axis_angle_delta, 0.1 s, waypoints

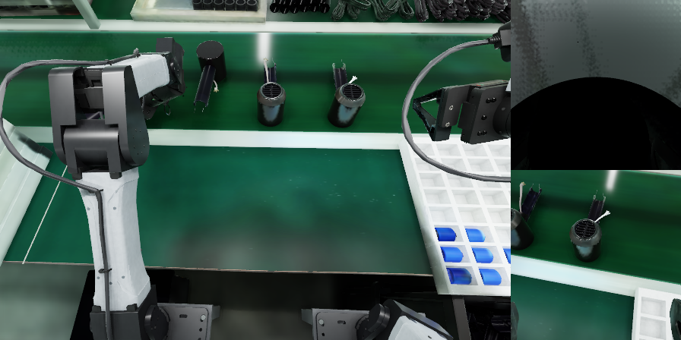R 322 -269 282, 77 17 -61, 21 -98 0, 98. L 509 367 40, 11 83 -54, 98 -18 -8, 73. Camera 55 5 571, 45 3 -89, 3 -100 -1

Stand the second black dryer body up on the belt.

right position: 0.1 0.0 0.0; rotation: -0.17 0.73 -0.66 0.3; gripper: 9.8
left position: 1.3 0.0 4.0; rotation: 0.28 -0.95 0.11 5.9; gripper: 3.3
